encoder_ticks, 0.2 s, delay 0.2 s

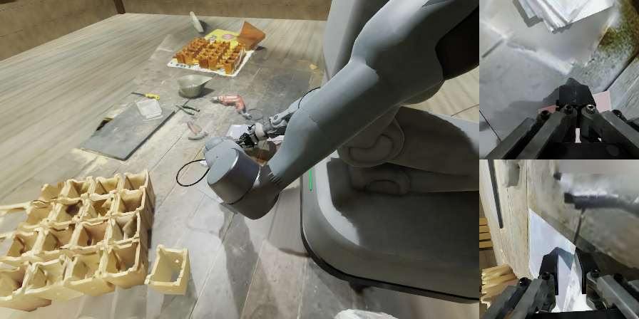R joints -82 69 20 69 107 -6 -10, 391 -298 20, 82 14 -56, -55 -10 -83, 19. L joints 18 -71 64 -70 -72 39 1, 352 -89 48, -4 -45 -89, -75 -57 32, 0. Camera 198 572 809, 12 -70 -70, -98 -17 0
1112,2829,2280,2837,3265,1981,1931,19,2256,1244,2777,1252,1229,2493,2057,0

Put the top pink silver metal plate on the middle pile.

1076,2810,2297,2930,3281,1988,1987,0,2195,1250,2853,1282,1148,2500,2119,0
